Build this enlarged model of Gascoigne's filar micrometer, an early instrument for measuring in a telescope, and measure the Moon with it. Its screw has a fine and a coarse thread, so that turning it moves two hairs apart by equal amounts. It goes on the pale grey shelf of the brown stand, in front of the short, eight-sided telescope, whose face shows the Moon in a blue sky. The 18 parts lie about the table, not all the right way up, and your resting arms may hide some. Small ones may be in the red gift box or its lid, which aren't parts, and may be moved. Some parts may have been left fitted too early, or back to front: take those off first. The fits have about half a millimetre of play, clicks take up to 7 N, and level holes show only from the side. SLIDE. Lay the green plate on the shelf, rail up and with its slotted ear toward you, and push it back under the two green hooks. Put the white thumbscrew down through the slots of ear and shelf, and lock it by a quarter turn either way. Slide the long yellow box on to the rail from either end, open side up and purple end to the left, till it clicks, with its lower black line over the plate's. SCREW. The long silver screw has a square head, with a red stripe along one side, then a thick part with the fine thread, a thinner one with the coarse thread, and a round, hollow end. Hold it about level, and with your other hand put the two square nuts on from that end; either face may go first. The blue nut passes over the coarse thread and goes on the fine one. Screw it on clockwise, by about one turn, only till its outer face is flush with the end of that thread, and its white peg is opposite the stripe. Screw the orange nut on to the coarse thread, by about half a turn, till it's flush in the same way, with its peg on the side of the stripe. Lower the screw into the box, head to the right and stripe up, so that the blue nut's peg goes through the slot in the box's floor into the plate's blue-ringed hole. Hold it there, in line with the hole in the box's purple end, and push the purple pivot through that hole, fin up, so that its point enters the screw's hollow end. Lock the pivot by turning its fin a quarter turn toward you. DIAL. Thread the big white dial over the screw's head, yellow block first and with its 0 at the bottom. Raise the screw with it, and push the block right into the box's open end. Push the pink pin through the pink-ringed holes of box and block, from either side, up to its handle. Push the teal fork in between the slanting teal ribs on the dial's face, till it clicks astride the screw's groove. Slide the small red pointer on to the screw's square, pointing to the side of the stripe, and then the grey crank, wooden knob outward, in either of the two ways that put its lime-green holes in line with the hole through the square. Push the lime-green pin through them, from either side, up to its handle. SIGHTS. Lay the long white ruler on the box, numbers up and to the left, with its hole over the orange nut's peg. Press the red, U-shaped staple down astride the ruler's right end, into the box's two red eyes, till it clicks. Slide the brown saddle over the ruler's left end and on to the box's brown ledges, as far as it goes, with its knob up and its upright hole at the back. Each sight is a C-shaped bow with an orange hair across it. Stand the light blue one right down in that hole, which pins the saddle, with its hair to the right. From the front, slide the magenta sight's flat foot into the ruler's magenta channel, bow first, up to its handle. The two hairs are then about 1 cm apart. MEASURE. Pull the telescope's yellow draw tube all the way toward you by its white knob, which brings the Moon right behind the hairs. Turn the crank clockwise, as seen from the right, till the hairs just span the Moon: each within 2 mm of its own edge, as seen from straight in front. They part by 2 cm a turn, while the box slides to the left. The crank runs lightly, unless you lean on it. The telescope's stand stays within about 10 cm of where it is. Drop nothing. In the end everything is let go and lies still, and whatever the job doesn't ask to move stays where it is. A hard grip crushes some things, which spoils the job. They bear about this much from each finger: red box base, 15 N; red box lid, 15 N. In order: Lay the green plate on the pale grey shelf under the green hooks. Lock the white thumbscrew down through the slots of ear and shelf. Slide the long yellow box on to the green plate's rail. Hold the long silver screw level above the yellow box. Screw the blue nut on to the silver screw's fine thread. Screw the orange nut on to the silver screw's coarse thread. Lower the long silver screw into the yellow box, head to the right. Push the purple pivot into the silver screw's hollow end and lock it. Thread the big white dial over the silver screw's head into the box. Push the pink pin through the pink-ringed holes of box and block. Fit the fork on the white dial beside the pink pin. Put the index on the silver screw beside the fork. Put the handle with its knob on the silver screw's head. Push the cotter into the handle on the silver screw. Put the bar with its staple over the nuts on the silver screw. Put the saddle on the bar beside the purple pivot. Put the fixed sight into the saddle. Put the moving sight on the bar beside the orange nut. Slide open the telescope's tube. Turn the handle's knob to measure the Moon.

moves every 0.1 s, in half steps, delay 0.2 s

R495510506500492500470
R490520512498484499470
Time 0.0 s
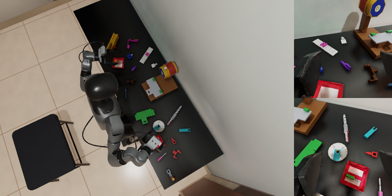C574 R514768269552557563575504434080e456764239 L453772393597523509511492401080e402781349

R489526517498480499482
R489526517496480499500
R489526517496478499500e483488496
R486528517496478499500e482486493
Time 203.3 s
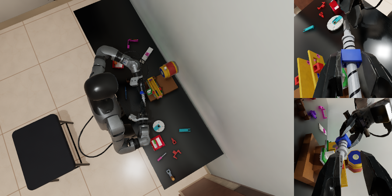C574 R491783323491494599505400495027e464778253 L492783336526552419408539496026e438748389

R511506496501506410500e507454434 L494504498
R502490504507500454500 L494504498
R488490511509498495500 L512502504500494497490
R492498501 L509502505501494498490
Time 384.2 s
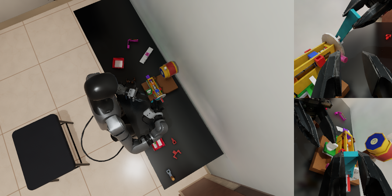C574 R507774324474522594562429534018e483772255 L501783327594508467467512407029e413783359

L498506496490502510500
L497504497
L497502497
L497502497
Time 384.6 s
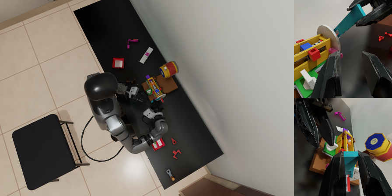C574 R507774324474522594562429534018e483772255 L501784327593513466465500406029e414784358

L497502497
L497502497
hold
hold
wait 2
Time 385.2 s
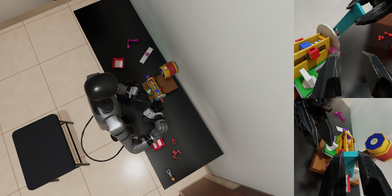C574 R507774324474522594562429534018e483772255 L500785327593513466465499406029e414784358

hold
R502502501
R503506503
R505508504
R503510503
R503510503
R506510502
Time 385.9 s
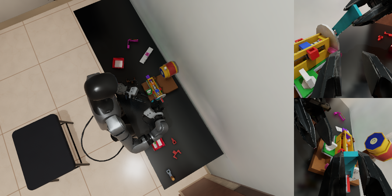C574 R508775324474522594562429533018e484772256 L500784327593513465465500406029e413784358

R506510502
R506510502
R503506503
hold
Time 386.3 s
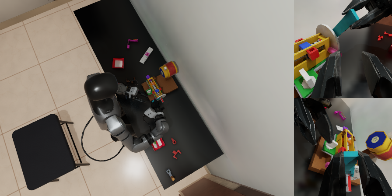C574 R509776325474522594562429534018e484772257 L500784327593513465465500406029e413784358

hold
hold
R502504501498498499490
R503506503
R505508504
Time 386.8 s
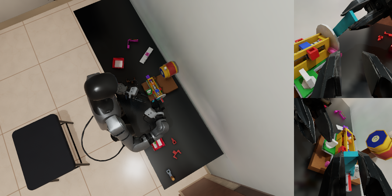C574 R509777325474522594562429534018e485773257 L500784327593513465465500406029e413784358

R503506503500498497490
R503506503
R505506504
R506508505
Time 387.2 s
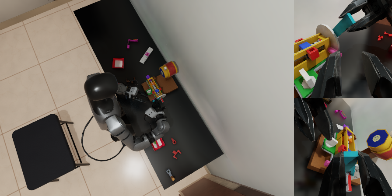C574 R510778326473522594561429534018e485773258 L500784327593513465465500406029e413784358

R505506504
R503506503
R505506504
R505506504
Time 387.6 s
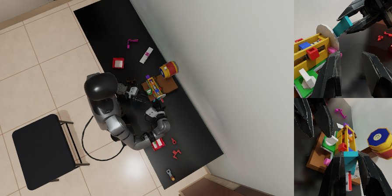C574 R511779326473523594561429535018e486773260 L500784327593513465465500406029e413784358

R505506504
hold
hold
hold
